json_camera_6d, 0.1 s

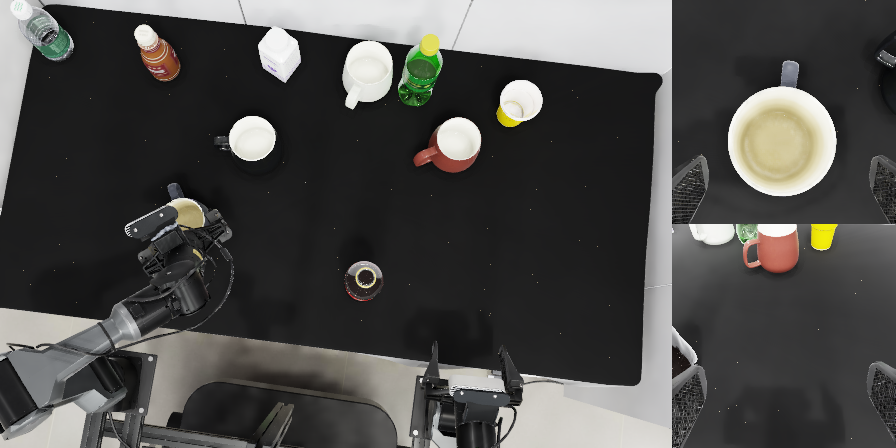R 210 202 1101, 5 -77 63, 100 7 -1, 100. L -257 11 1191, -19 -37 91, 87 -49 -2, 100. Camera 1299, 0 -15 -99
{"right": {"position": [0.210, 0.202, 1.101], "rotation": [0.037, -0.631, -0.775, 0.998, 0.066, -0.006], "gripper": 0.100}, "left": {"position": [-0.257, 0.011, 1.191], "rotation": [-0.458, -0.786, -0.415, 0.869, -0.494, -0.023], "gripper": 0.100}}

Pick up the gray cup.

{"right": {"position": [0.210, 0.202, 1.101], "rotation": [0.037, -0.631, -0.774, 0.998, 0.066, -0.006], "gripper": 0.100}, "left": {"position": [-0.252, 0.009, 1.194], "rotation": [-0.464, -0.773, -0.433, 0.863, -0.505, -0.024], "gripper": 0.100}}
